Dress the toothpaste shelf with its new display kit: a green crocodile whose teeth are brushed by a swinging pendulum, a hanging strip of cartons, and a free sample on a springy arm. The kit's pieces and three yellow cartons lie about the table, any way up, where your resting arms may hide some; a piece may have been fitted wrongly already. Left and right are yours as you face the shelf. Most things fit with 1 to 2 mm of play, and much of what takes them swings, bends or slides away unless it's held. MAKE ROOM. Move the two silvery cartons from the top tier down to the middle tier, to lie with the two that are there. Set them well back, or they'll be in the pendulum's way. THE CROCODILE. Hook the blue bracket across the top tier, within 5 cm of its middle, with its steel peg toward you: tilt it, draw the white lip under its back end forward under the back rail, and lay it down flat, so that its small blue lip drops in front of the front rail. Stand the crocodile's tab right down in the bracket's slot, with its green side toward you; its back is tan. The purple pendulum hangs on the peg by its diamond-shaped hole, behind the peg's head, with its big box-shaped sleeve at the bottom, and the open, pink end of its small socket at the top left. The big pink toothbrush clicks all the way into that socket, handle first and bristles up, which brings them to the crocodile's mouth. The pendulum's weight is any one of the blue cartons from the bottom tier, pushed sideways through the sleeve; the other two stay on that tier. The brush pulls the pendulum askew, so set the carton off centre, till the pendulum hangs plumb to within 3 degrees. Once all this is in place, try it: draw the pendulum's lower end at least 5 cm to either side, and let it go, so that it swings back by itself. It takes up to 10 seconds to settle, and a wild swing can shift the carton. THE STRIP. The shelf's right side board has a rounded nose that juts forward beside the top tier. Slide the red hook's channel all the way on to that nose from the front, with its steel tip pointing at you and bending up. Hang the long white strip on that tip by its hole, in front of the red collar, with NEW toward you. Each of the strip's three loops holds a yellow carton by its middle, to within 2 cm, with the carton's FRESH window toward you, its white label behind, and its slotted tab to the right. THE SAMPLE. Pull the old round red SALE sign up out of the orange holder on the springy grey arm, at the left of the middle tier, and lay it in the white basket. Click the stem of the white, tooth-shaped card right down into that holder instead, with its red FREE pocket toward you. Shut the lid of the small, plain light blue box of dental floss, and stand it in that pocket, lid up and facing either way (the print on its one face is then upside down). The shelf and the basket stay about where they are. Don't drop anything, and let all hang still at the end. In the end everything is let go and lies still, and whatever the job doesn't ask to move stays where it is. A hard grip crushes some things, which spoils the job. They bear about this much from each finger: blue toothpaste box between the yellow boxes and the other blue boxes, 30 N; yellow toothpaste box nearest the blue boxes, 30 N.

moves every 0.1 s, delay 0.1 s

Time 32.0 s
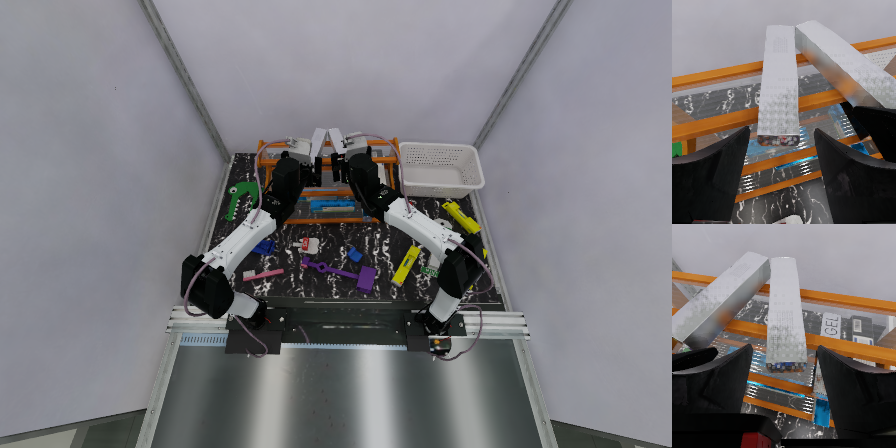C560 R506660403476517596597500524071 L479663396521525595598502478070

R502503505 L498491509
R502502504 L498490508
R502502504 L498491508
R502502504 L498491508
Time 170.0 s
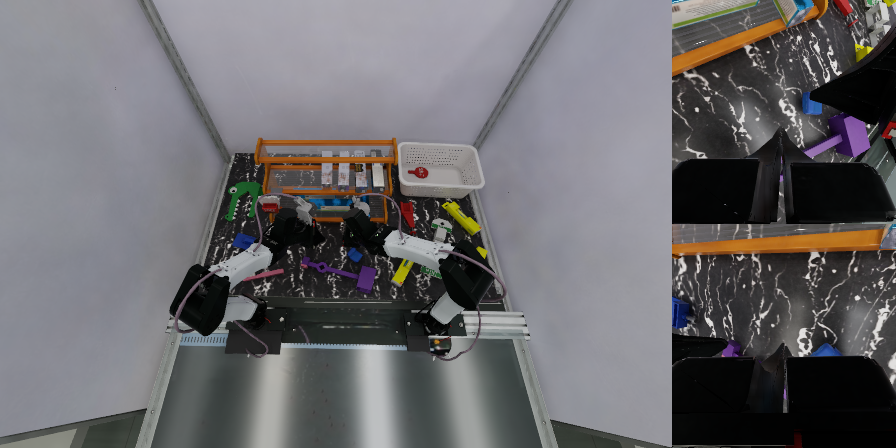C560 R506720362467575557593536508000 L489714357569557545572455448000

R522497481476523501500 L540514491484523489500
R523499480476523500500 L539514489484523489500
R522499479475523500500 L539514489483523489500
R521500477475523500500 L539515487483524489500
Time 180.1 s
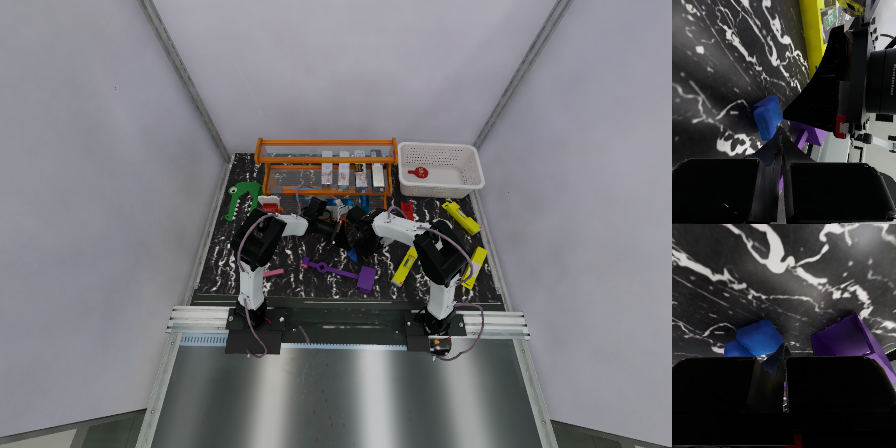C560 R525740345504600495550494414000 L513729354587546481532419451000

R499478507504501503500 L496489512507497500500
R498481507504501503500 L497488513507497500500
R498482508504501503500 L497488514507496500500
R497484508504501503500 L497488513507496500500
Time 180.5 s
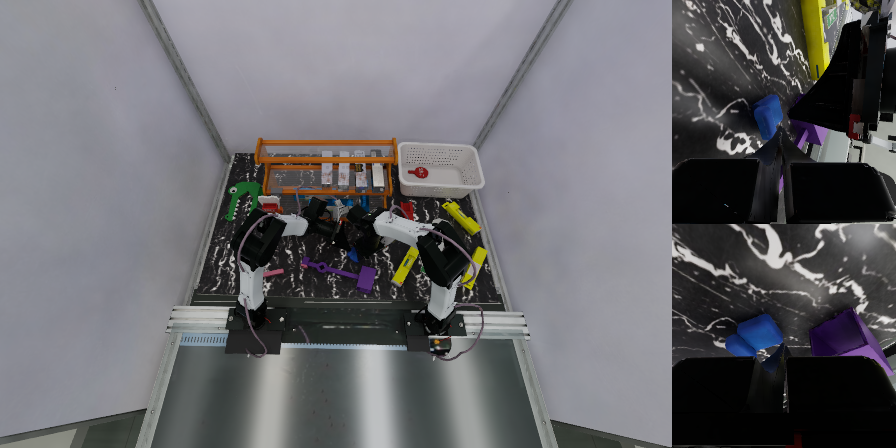C560 R525738345504600496550495414000 L513729354587546480532419451000

R497485508504501503500 L497488513507496500500
R497485508504501503500 L497488514507496500500
R497485508504501503500 L497488513507496500500
R497485508504501503500 L497488513507496500500
R497485508504501503500 L497488513507496500500
R497485508504501503500 L497488513507496500500
R498486507503501503500 L497488514507496500500
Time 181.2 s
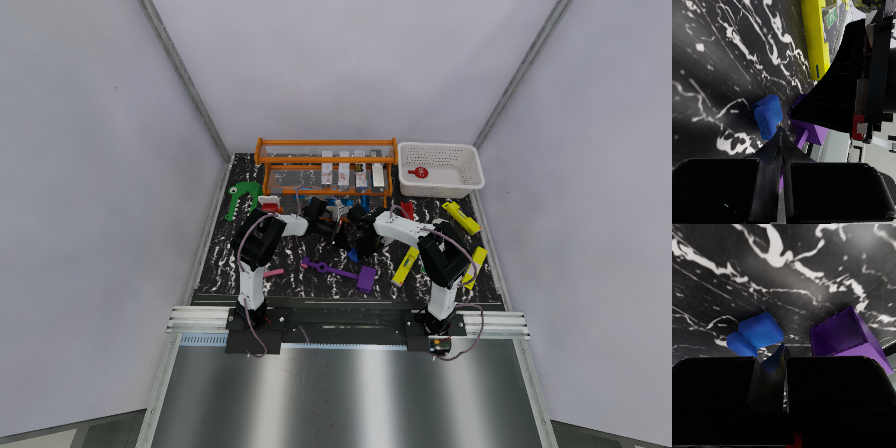C560 R525737346503600497550496414000 L513729354587546481532419451000

R499491505 L497489512507497500500
R501498502 L498493509505498500500
R502501500 L499497506503499500500
R502502500 L499499505
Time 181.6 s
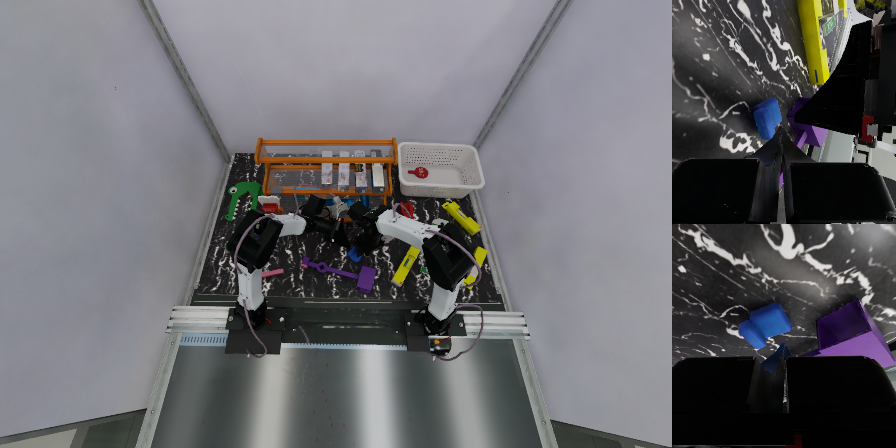C560 R524734347500600500550499413000 L512726356587547484533421449000

R502502500 L499499505
R501502500 L499499505
R502502500 L499499505
R502502500 L499499505
R502502500 L500499505
R502502500 L500498504
R502502500 L500498503
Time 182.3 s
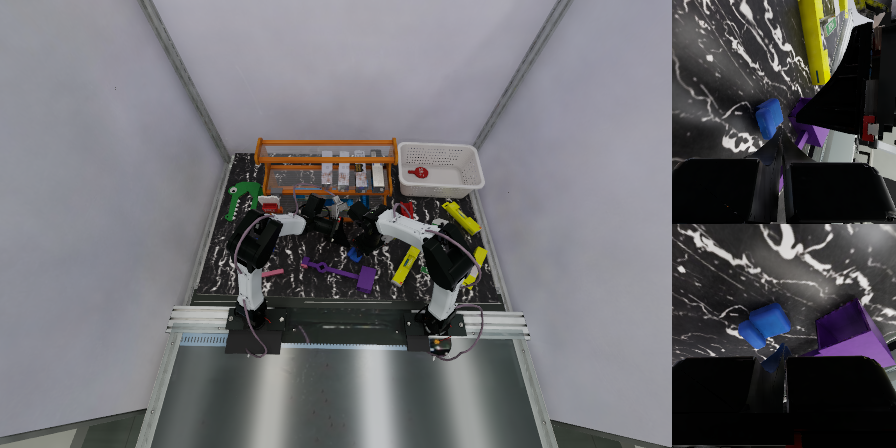C560 R524734347501600499550499413000 L512726357587547485533421448000

R501502500 L500499502
R501502499
R500502499
R500502499
R500502499
R500502499
hold
R500502499
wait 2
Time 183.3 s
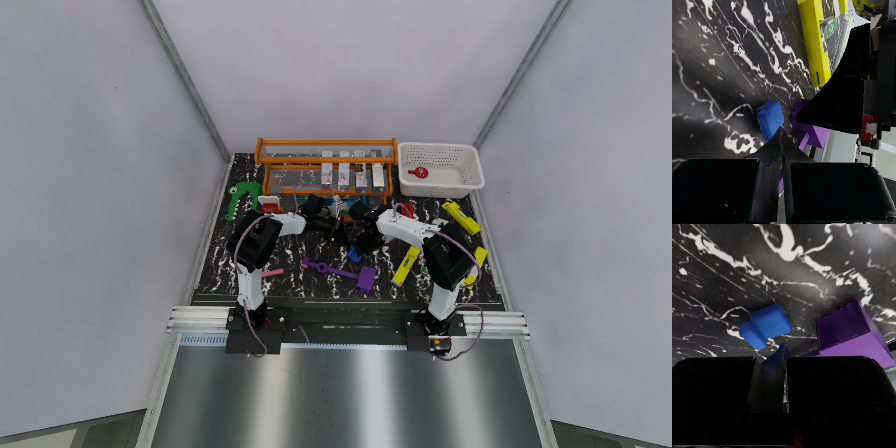C560 R525734347500600499549499413000 L512726357587547486533422447000

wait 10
R497508501501499500500 L504502498
R493514503 L507504496501500500500
R492521503 L509507494
R494525502 L510509492
R497522500500499499500 L510512488
R500519497499500498500 L508516484
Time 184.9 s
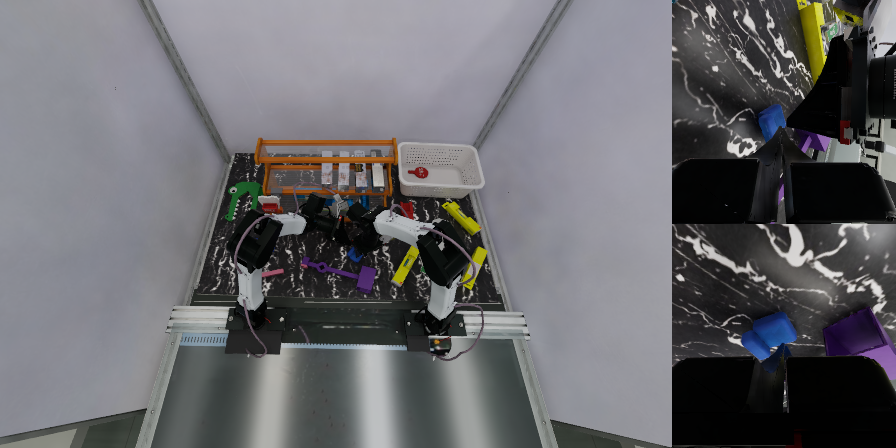C560 R523738349500600499549499413000 L513726358588547488533423445000

R502516495499500497500 L504518487497501501500
R504516493498499497500 L501518491496500501500
R503513494499499497500 L500519493496500501500
R503512494499499497500 L499522493495499501500
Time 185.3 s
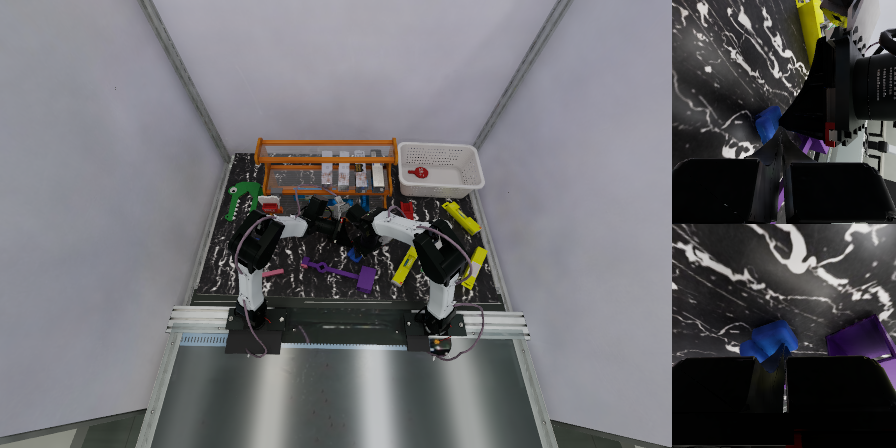C560 R523741349501600499549498413000 L514727357588546488533424444000

R504512493499499497500 L498525492494499502500
R504512493498499497500 L496527491494499503500
R504512493498499497500 L496525490494500503500
R504512493498499497500 L496524490494500503500
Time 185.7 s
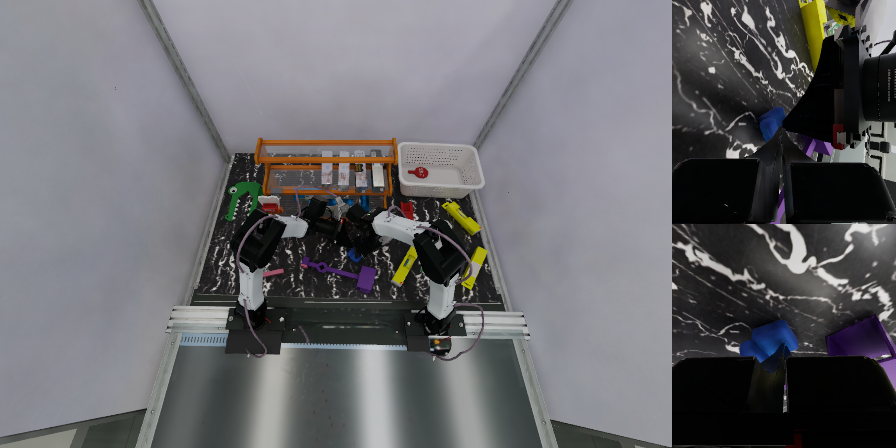C560 R523741349501600499549498413000 L514729357588546488533424444000

R504512493498499497500 L495525490494500503500
R504512493498499497500 L495525490494500503500
R504512493498499497500 L495523491494500503500
R504512493498499497500 L495521491495500502500
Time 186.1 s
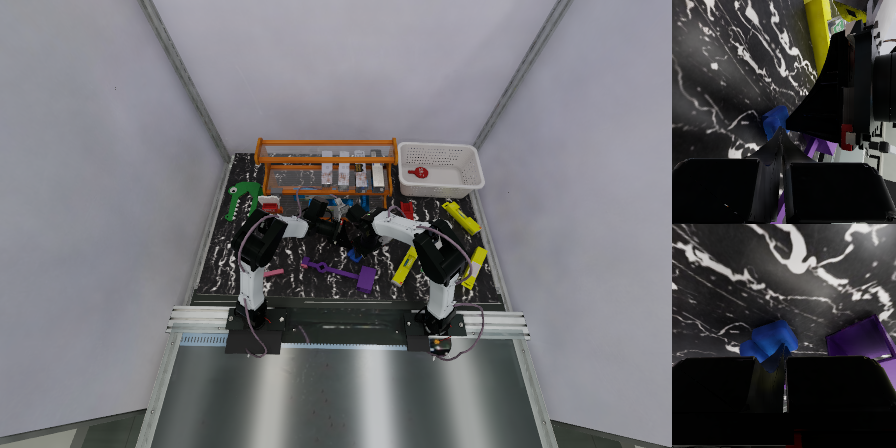C560 R523741349501600499549498413000 L514730357587547488533424445000

R504512493498499497500 L495521491495500502500
R504512493498499497500 L495521491495500502500
R504512493498499497500 L495521491495500502500
R504512493498499497500 L495521490495500503500
R504512493498499497500 L495520491494499503500
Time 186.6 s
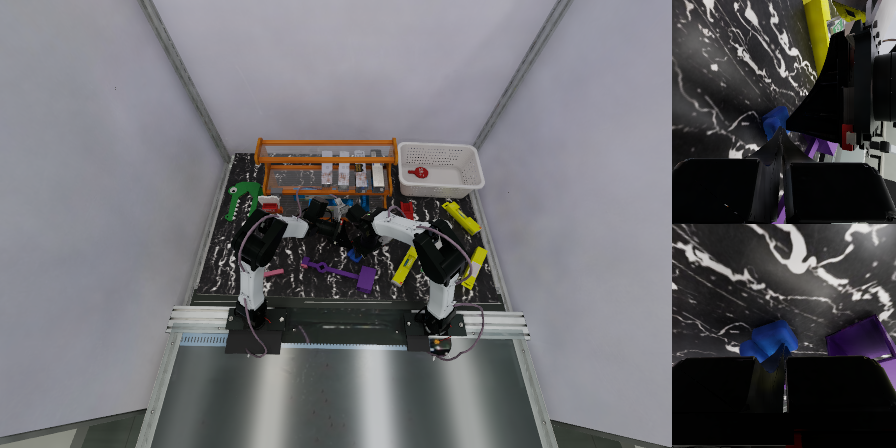C560 R523741349501600499549498413000 L514730357588546488532424444000

R504512493498499497500 L495520490494499504500
R504512493498499497500 L495520490494499504500
R504512493498499497500 L495520490494499504500
R504512493498499497500 L495520490494499504500
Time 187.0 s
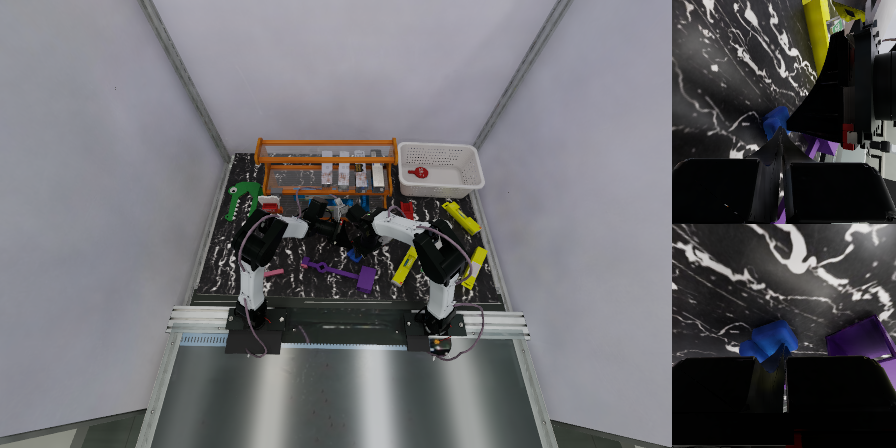C560 R523741349501600499549498413000 L514730357588546488532424444000

R504512493498499497500 L495520490494499504500
R504512493498499497500 L495520490493499504500
R504512493498499497500 L495520490493499504500
R504512493498499497500 L495520490493499504500
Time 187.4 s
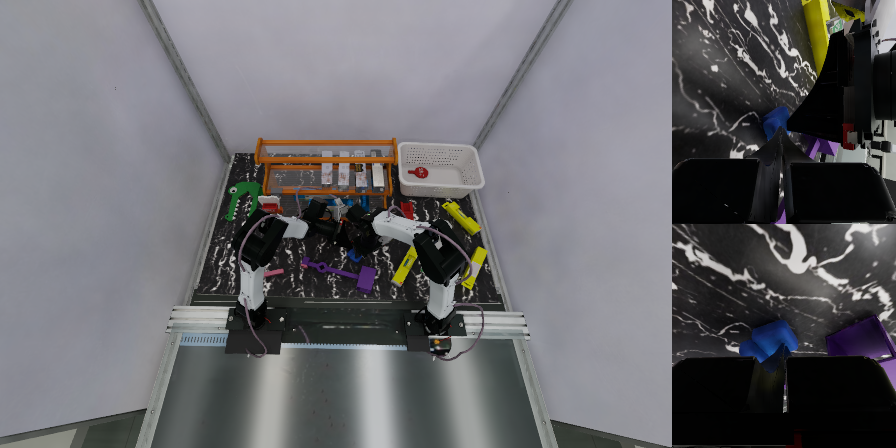C560 R523741349501600499549498413000 L514730357588545488532424443000

R504512493498499497500 L495520490493499504500
R504512493498499497500 L495519490493499504500
R504512493498499497500 L495519490493499504500
R504512493498499497500 L495520490493499504500
R504512493498499497500 L495519490493499504500
R504512493498499497500 L495519490493499504500
R504512493498499497500 L495519490493499504500
R504512493498499497500 L495519490493499504500
R504512493498499497500 L495519490493499504500
R504512493498499497500 L495519490494499504500
R504512493498499497500 L496516490494500504500
R504512493498499497500 L497513490495500504500
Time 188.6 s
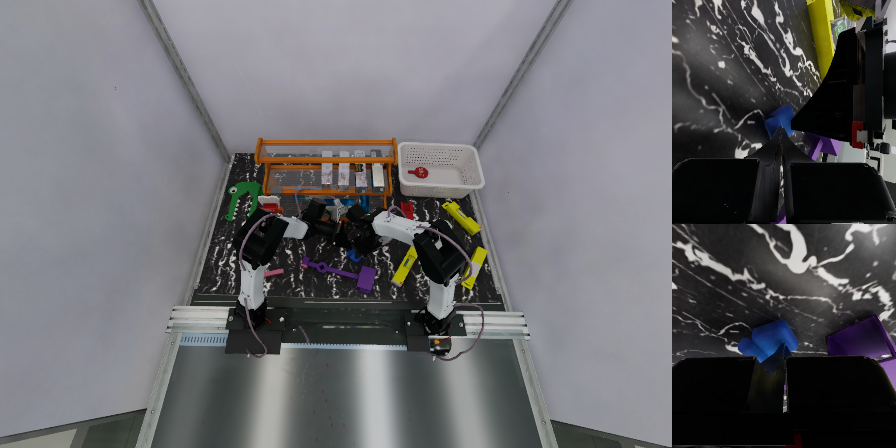C560 R523741349501600499549498413000 L513732358588546489533423445000

R504512493499499497500 L499509491496501503500
R504512493499499497500 L500508491496501503500
R504512493498499497500 L500508491496501503500
R505512493498499497500 L499509491496501503500
R504512493499499497500 L499511492496501503500
R504512493499499497500 L499513491496501503500
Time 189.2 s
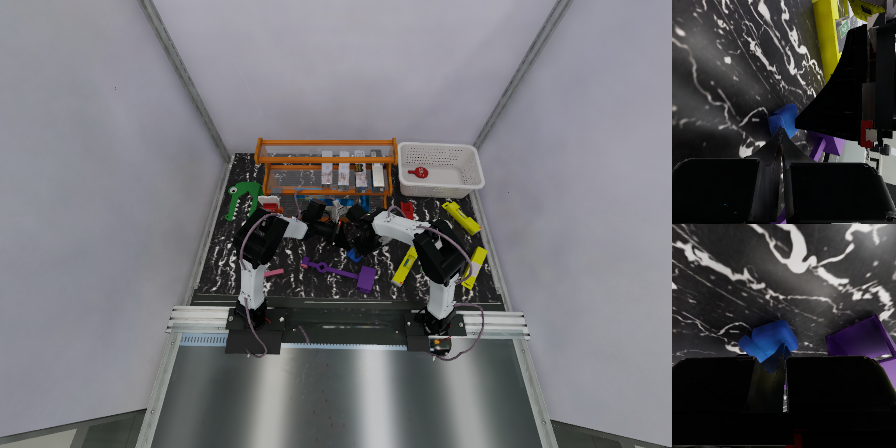C560 R523741349501600499549498413000 L513733358588546489534423446000

R504512493498499497500 L499515491497501502500
R504512493499499497500 L499515491497501502500
R505512493499499497500 L499515491497502502500
R505512493499499497500 L500515490497502502500
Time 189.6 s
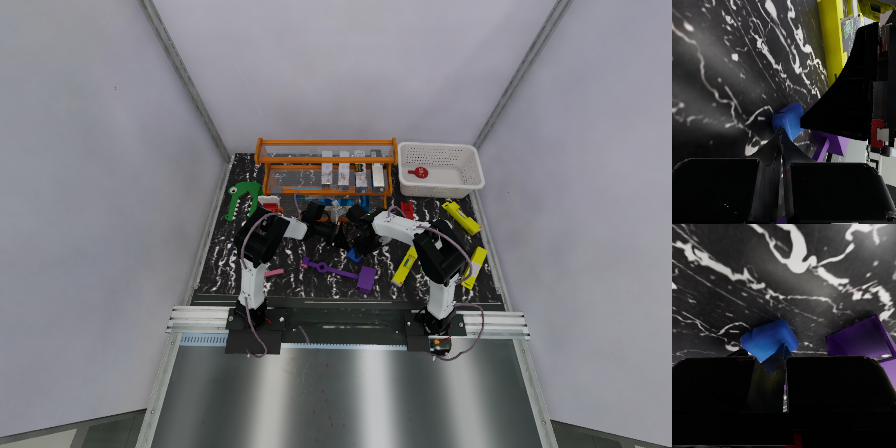C560 R523741349501600499549498413000 L512736358588547489535423447000

R505512493499499497500 L501512490497503502500
R505512493498499497500 L502506491498503501500
R505512493498499497500 L503504492499503500500
R504512493499499497500 L502504492
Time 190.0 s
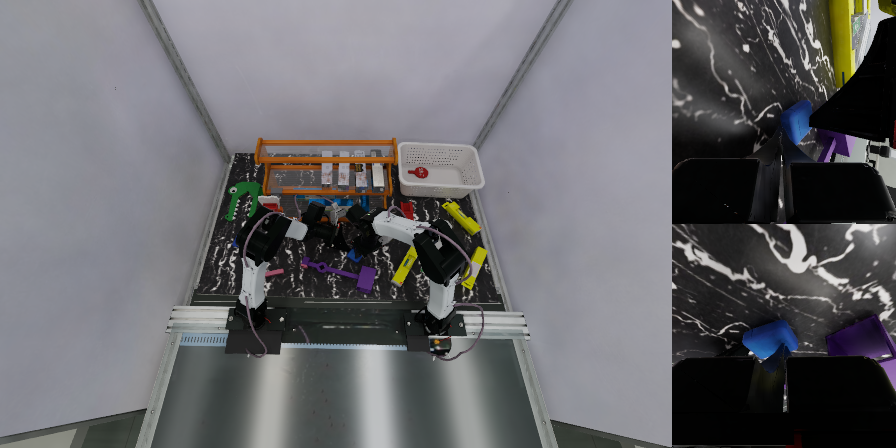C560 R523741349501600498549498413000 L511738357587548489536422448000

R505512493499499497500 L502504492499503500500
R505512493499499497500 L502504492
R505512493499499497500 L502504492499503500500
R504512493499499497500 L503504492499503500500
R505512493499499497500 L502504492
R505512493499499497500 L504502490499503500500
R505512493499499497500 L506501488499503501500
R505512493499499497500 L506501488499503501500
R505512493499499497500 L507500487499503501500
R504512493499499497500 L508498486499503500500
R504512493499499497500 L508498486499503500500
R505512493499499497500 L508499486499503501500
R505512493499499497500 L508499486498503501500
R505512493499499497500 L508499486498503501500
R505512493498499497500 L508499486498503501500
R505512493498499497500 L508499486498503501500
R504512493499499497500 L508499486498503501500
R504512493499499497500 L508499486498503501500
R505512493499499497500 L509498485498503501500
R505512493499499497500 L510497484498503501500
R504512493499499497500 L511497483498503501500
R504512493499499497500 L511497482498503501500
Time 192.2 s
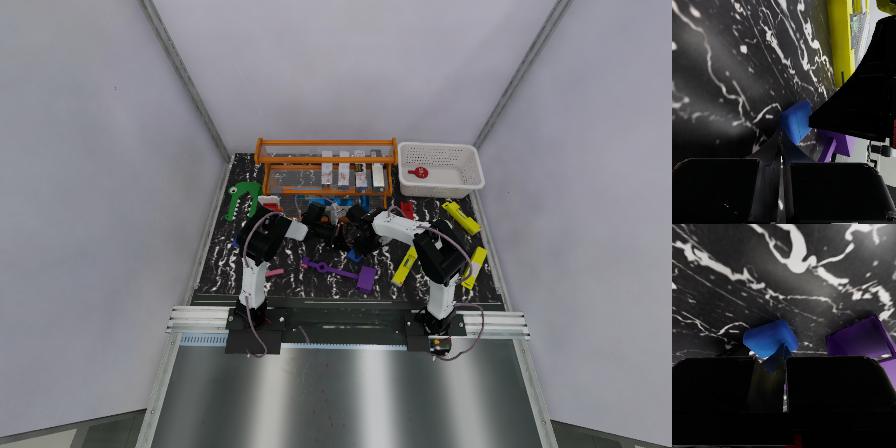C560 R523741349501600498549498413000 L512738357587548489536423448000

R504512494499499497500 L511497482498503501500
R504512494499499497500 L510497483498503501500
R504512494499499497500 L509497483497503501500
R503512495499499497500 L508497483497503501500
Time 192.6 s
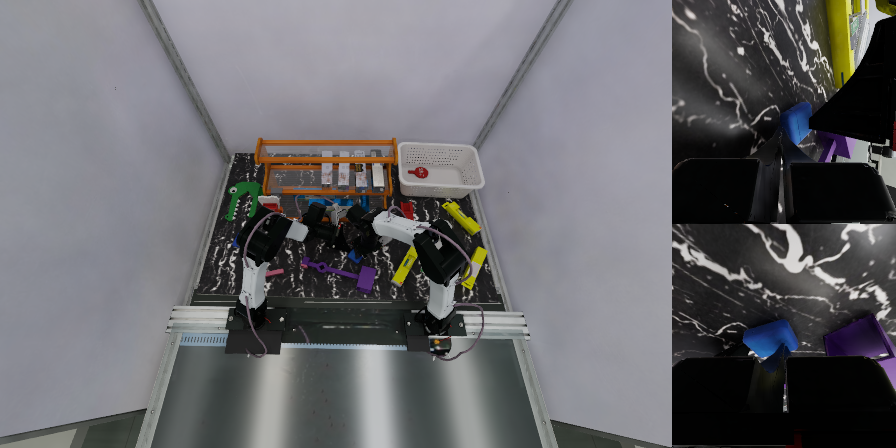C560 R524741348501600498549497413000 L512738357587547489535423447000

R503512496500499497500 L500496487497504501500
R503512496 L493495491497505501500
R503512496 L488494496496505501500
R503512496 L483492501496505501500
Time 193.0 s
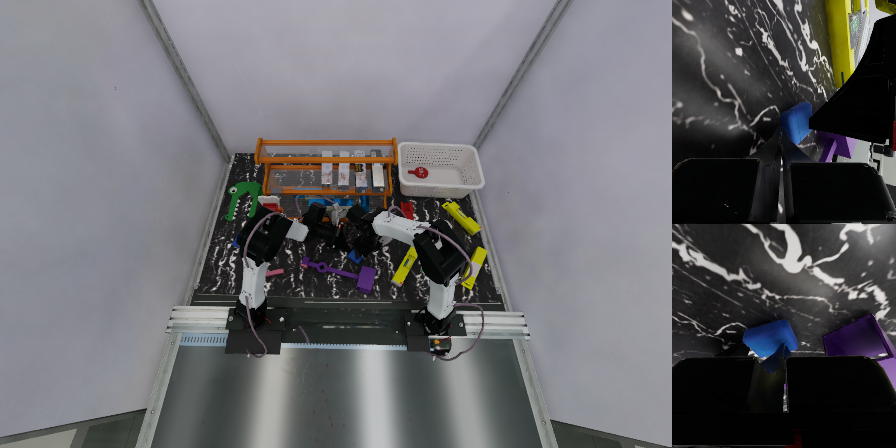C560 R524741348501600497549497413000 L512738357587547489535423446000

R505503495499500497500 L483482504496504500500
R508495494498501497500 L485472510
R507486495499501498500 L489461514502501498500
R506478496 L492451515504501497500
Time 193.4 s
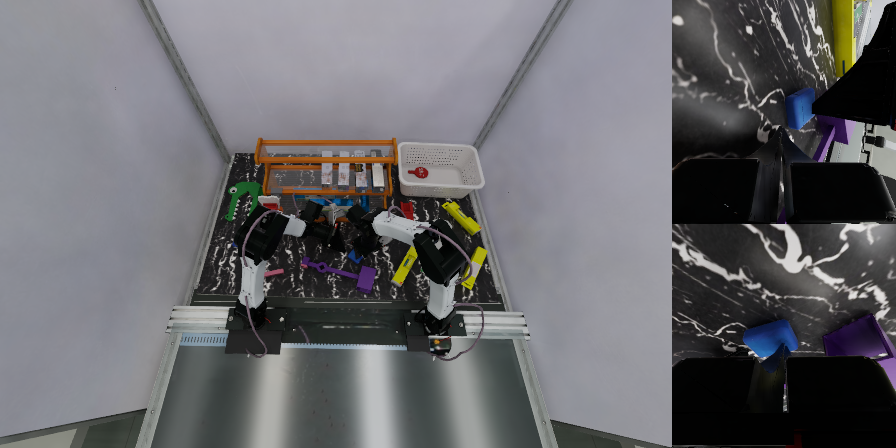C560 R524741348501600497549497413000 L507738357585550483536421451000

R505475497500500499500 L497452513506501495500
R502473500 L500457512507501494500
R498471505504500503500 L502467509506502494500
R497471506505500503500 L502473507504502495500
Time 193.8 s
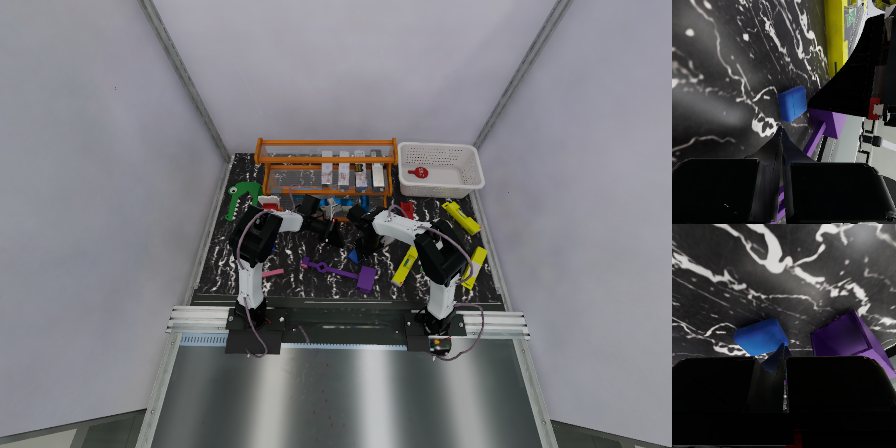C560 R526739346504600494549493413000 L506733359585551484537422450000

R497472506505500503500 L503474508504502494500
R496474506505500503500 L504473509505501494500
R496477506505500503500 L504474509505501494500
R497480505504500503500 L503474509505501494500
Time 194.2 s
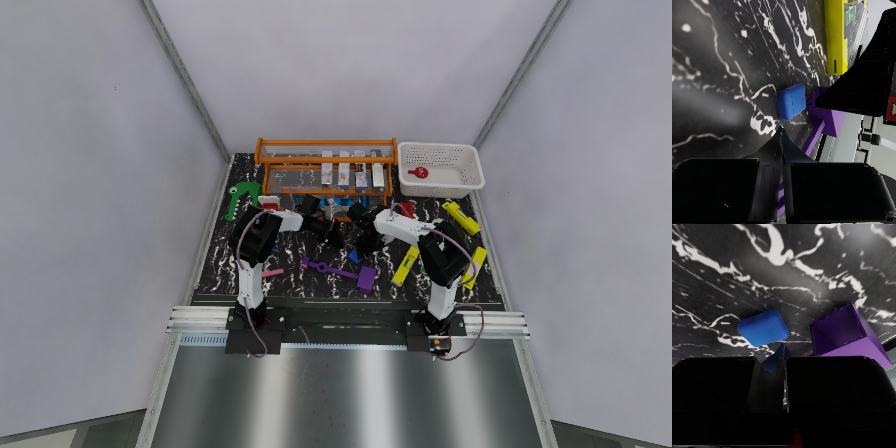C560 R525736346503600495549494413000 L505733358584551483537421451000

R497482505504500503500 L503474509505501494500
R497482506504500503500 L503474509505501494500
R496482506504500503500 L504474509505501494500
R496482506504500503500 L504474509505501494500
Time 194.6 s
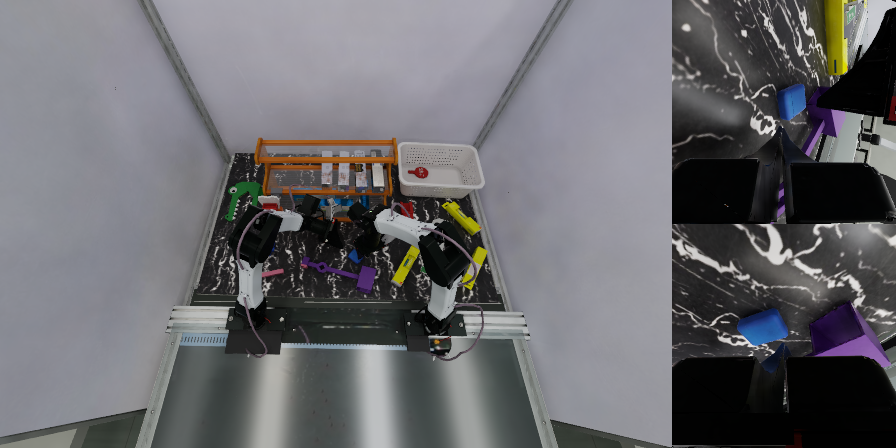C560 R526736346503600495549494413000 L505732358584551483537421451000

R496482506504500503500 L503475509505501494500
R496482506504500503500 L503477508505501495500
R496482506504500503500 L503477508505500495500
R496484505504500503500 L503478508505500495500
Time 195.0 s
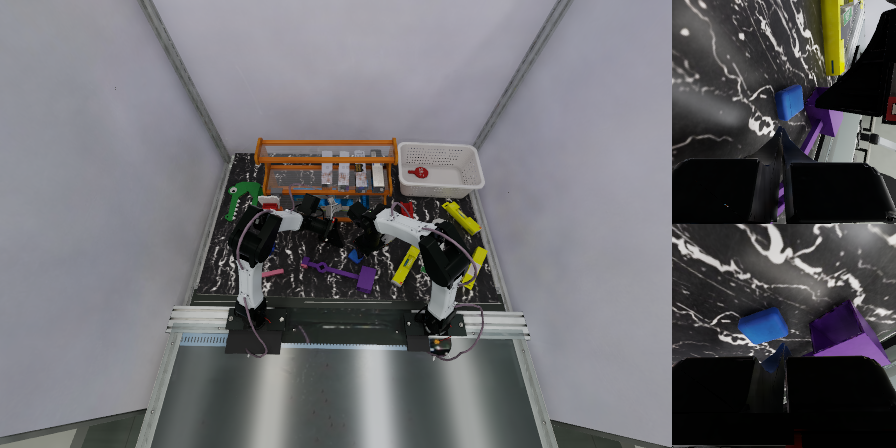C560 R525735346503600495549494413000 L505732358585550483536421451000

R498488504503500502500 L503478508505500495500
R498490503503500502500 L503478508505500495500
R498490503503500502500 L503478508505500495500
R498490503503500502500 L503478508505500495500
